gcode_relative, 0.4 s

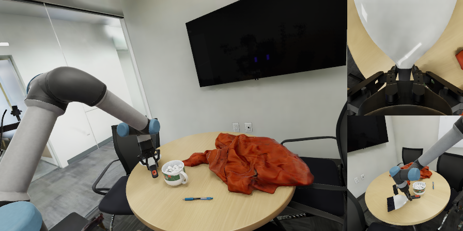R 595 154 64, -20 -23 -95, 74 -67 0, 35. Camera -19 -514 561, 79 56 -25, 52 -82 -23

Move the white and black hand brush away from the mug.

G91 G1 X26.4 Y16.4 Z-25.4 A0.0 B0.0 C0.0 S0.0
